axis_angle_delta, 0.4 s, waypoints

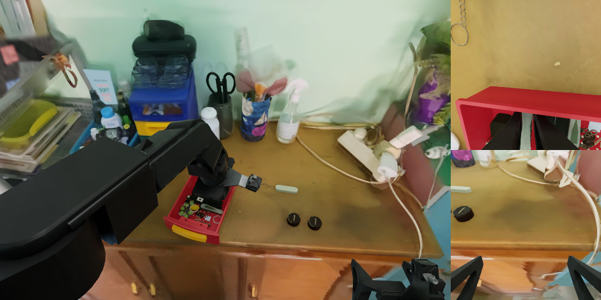R 437 -240 14, 92 -2 -39, -2 -100 0, 99. L 607 80 16, 14 -19 -97, -93 30 -20, 13. Camera 240 63 550, 69 2 -72, 2 -100 -1

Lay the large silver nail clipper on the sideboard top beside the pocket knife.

left position: 0.0 0.0 5.0; rotation: 0.11 0.89 -0.43 0.2; gripper: 0.0
